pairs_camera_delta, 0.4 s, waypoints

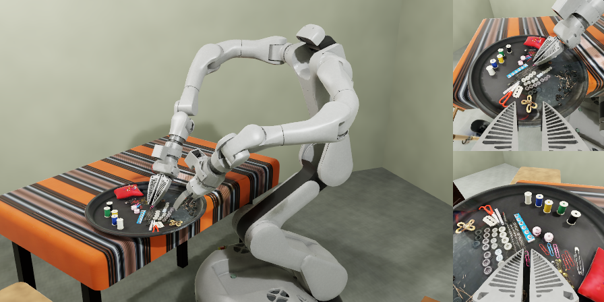R -277 191 1820, -31 90 -30, -88 -16 44, 10. L -145 177 1629, -49 54 69, 69 -25 68, 47. Camera 826, 0 -94 -34

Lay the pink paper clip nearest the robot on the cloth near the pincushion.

R: position x=+0 y=+3 z=+1 grip=-1 | L: position x=+0 y=+0 z=+0 grip=+1
